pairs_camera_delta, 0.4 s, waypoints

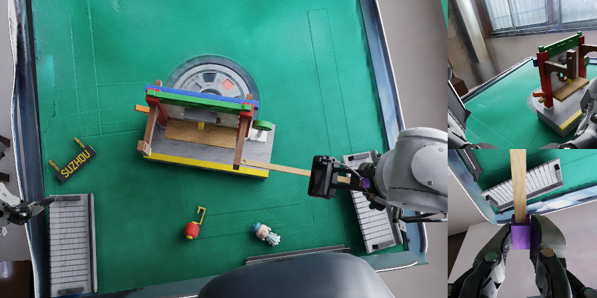R 263 63 880, 1 14 99, 18 -97 14, 18. L -338 35 849, 69 -70 -18, 72 69 6, 120. Camera 1147, 0 -17 -98

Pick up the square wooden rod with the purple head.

R: position x=-20 y=+0 z=+0 rotation rx=+0.0 ry=-0.1 rz=-0.8 grip=-18 | L: position x=+0 y=+0 z=+1 grip=+1
